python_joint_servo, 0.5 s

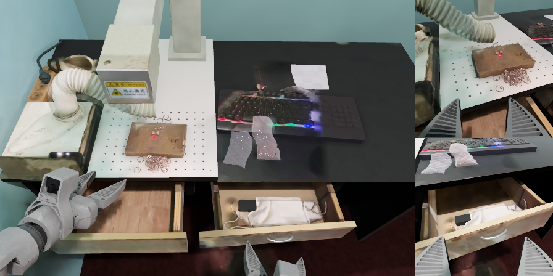R joints -68 1 -1 -102 1 -55 -1, 512 -215 -28, 76 1 -65, 1 -100 -1, 119. L joints 61 0 0 -109 0 67 1, 541 227 57, 78 0 -62, 0 -100 0, 74. Base. Camera 294 -95 721, 55 15 -82, 29 -96 2
right.servo_j([-1.178, 0.015, -0.016, -1.781, 0.010, -0.955, -0.019])
right.gripper.move(0.119)
left.servo_j([1.060, -0.006, 0.004, -1.909, -0.001, 1.169, 0.012])
left.gripper.move(0.074)
base.move(0.000, 0.000, 0.000)

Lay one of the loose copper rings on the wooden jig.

left.gripper.move(0.075)
base.move(0.020, 0.003, -0.047)
